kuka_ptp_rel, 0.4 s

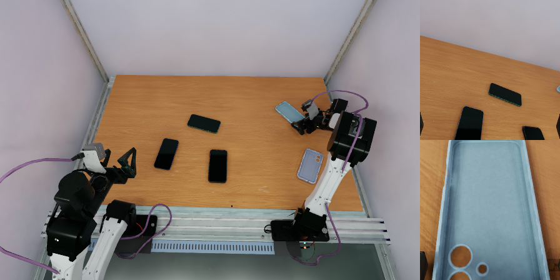R joints -23 127 79 -11 -40 -48, 495 -391 16, 60 45 -66, 61 -80 2, 92. L joints -10 4 45 -51 1 -20, 139 280 307, 97 -19 -18, -12 -93 35, 92. Camera -197 4 928, 53 2 -85, 3 -100 0

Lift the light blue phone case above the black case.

R: PTP_REL {A1 -0.05, A2 0.08, A3 0.24, A4 -0.21, A5 -0.08, A6 -0.05}
L: GRIP(92.4)
